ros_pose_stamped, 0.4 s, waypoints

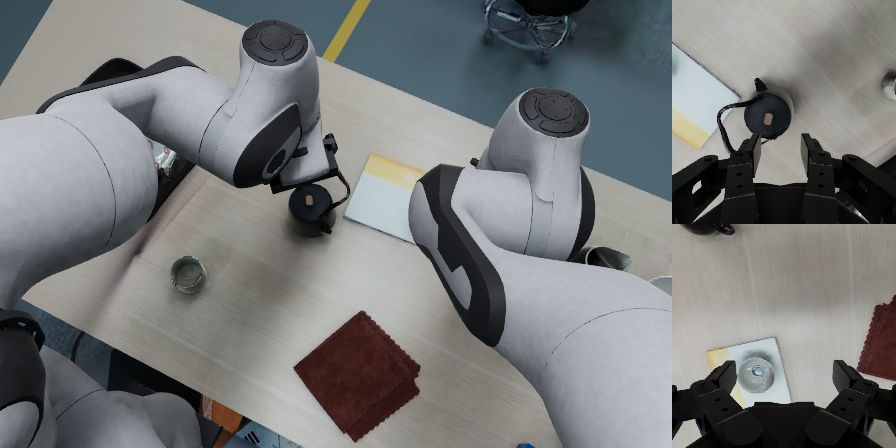R 476 -83 199, -2 0 -100, -98 18 2, 85. L 441 207 198, 0 0 -100, -68 73 0, 36. Camera 105 -21 1024, 33 15 -93, 42 -91 0
right_pose: {position: {x: 0.4761, y: -0.0834, z: 0.1990}, orientation: {x: 0.642, y: -0.767, z: -0.005, w: 0.007}}
right_gripper: {position: 0.0850}
left_pose: {position: {x: 0.4411, y: 0.2069, z: 0.1981}, orientation: {x: -0.367, y: 0.930, z: 0.002, w: 0.003}}
left_gripper: {position: 0.0363}

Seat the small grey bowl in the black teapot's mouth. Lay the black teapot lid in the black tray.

right_pose: {position: {x: 0.5380, y: -0.0172, z: 0.1356}, orientation: {x: 0.614, y: -0.789, z: -0.002, w: 0.000}}
left_pose: {position: {x: 0.4631, y: 0.1984, z: 0.1457}, orientation: {x: -0.272, y: 0.962, z: -0.001, w: -0.001}}
left_gripper: {position: 0.0360}
